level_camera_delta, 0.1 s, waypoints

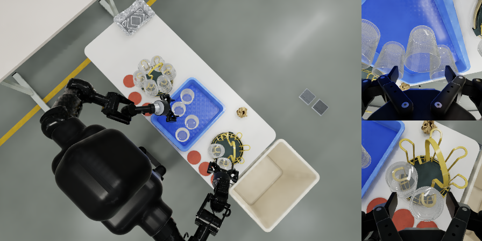R 217 1173 -51, 26 79 55, 94 -8 -33, 78. L -24 1264 235, 51 85 14, -25 0 97, 87. Camera 1388, 0 99 13, 100 0 0

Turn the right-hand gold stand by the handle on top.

R503435529485470480501 L501499500500500499501
